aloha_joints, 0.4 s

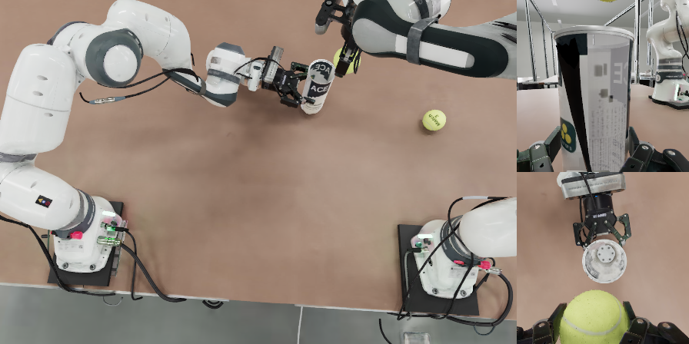R joints 14 -3 26 -119 2 116 -30, 406 -172 298, 0 0 -100, 94 -33 0, 66. L joints -20 60 -27 -88 -96 121 154, 435 -132 108, -21 -98 -1, -98 21 -1, 75. Camera -160 24 1071, 31 1 -95, 7 -100 1
[-0.353, 1.055, -0.470, -1.536, -1.668, 2.106, 2.686, 0.87, 0.250, -0.057, 0.447, -2.073, 0.036, 2.028, -0.527, 0.78]

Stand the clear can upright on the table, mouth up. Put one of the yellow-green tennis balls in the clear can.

[-0.367, 1.047, -0.468, -1.549, -1.663, 2.095, 2.679, 0.40, 0.249, -0.059, 0.447, -2.074, 0.036, 2.028, -0.527, 0.32]
